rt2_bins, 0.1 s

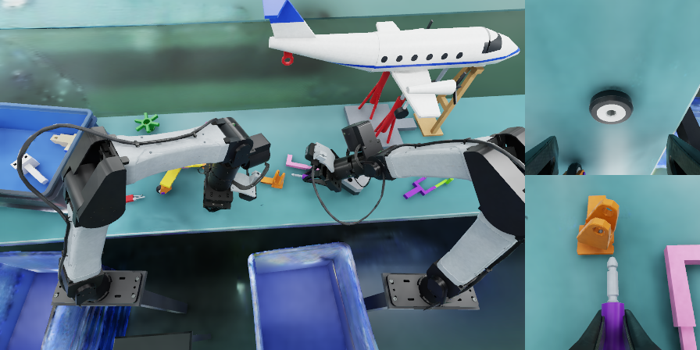R 293 -124 35, 11 75 -65, 98 -18 -4, 12. L 222 137 54, -3 34 -94, -100 -9 0, 69. Camera -85 -3 714, 49 1 -87, 1 -100 -1

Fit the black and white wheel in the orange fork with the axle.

0 128 128 128 128 128 128 255 130 128 123 127 127 128 73
